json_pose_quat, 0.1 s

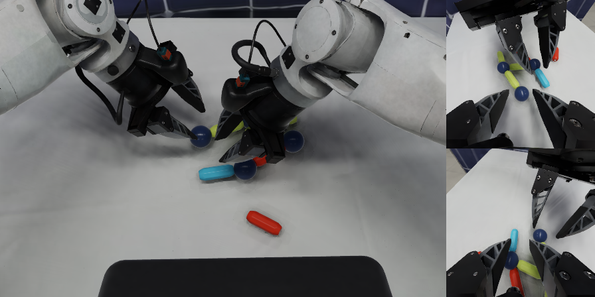R 421 14 63, -15 57 -81, 97 25 -1, 33. L 466 67 59, -15 -58 -80, -97 26 0, 44. Camera 4 3 854, 46 2 -89, 1 -100 -2
{"right": {"position": [0.421, 0.014, 0.063], "rotation": [0.245, -0.584, -0.751, -0.187], "gripper": 0.033}, "left": {"position": [0.466, 0.067, 0.059], "rotation": [0.247, 0.577, -0.754, 0.192], "gripper": 0.044}}

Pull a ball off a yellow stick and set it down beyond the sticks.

{"right": {"position": [0.433, 0.014, 0.065], "rotation": [0.238, -0.579, -0.759, -0.181], "gripper": 0.034}, "left": {"position": [0.463, 0.069, 0.056], "rotation": [0.251, 0.592, -0.739, 0.202]}}
